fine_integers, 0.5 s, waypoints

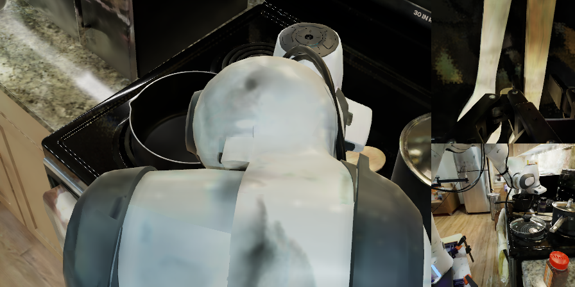R 695 85 20, 18 -3 -98, 68 73 10, 37. Camera 28 8 832, 64 21 -74, 32 -95 0
69523,8532,2048,10984,27450,557,3678

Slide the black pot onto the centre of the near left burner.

69083,9429,11463,10938,27503,539,3599
